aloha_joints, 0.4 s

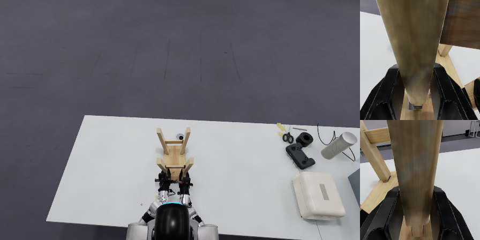R joints 0 -2 32 -1 11 -5 -34, 341 -51 85, 100 2 -3, 1 -99 -15, 22. L joints -4 7 -34 -24 -25 24 45, 337 50 109, 98 -2 -21, 3 -98 20, 21. Camera -97 -5 1207, 57 -1 -82, 2 -100 3
[-0.066, 0.119, -0.599, -0.410, -0.430, 0.422, 0.789, 0.25, 0.003, -0.038, 0.565, -0.016, 0.197, -0.079, -0.591, 0.25]

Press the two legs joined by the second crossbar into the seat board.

[-0.168, 0.085, -0.539, -0.466, -0.489, 0.686, 0.900, 0.00, -0.046, -0.052, 0.539, -0.155, 0.231, 0.193, -0.638, 0.00]
